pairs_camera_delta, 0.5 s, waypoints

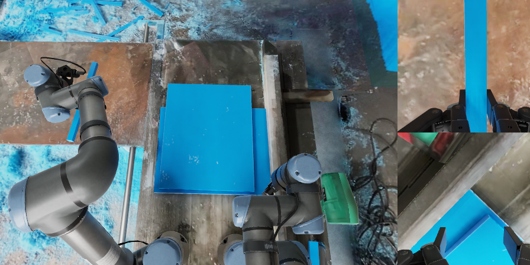R 272 191 927, 2 34 94, -73 65 -22, 67. L -523 -135 1141, 4 17 98, 99 12 -6, 24. Camera 1106, -2 -33 -94

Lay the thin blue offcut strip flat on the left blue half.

R: position x=+0 y=+0 z=+0 grip=+1 | L: position x=+192 y=+41 z=-21 rotation rx=-0.2 ry=-0.6 rz=-2.1 grip=-24
